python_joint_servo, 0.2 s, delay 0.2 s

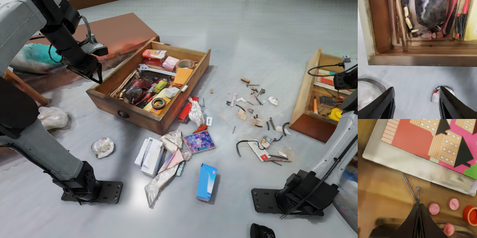R joints -39 148 139 -51 0 -30, 483 -709 69, 40 -32 -86, -21 -95 25, 3. L joints 4 98 106 -86 0 27, 341 348 228, 20 1 -98, -39 -91 -9, 52. Camera -86 -7 557, 60 7 -80, 6 -100 -4
right.servo_j([-0.673, 2.579, 2.424, -0.883, -0.004, -0.518])
right.gripper.move(0.003)
left.servo_j([0.066, 1.714, 1.849, -1.504, -0.004, 0.478])
left.gripper.move(0.052)

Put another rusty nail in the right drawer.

right.servo_j([-0.681, 2.632, 2.453, -0.869, -0.004, -0.514])
right.gripper.move(0.001)
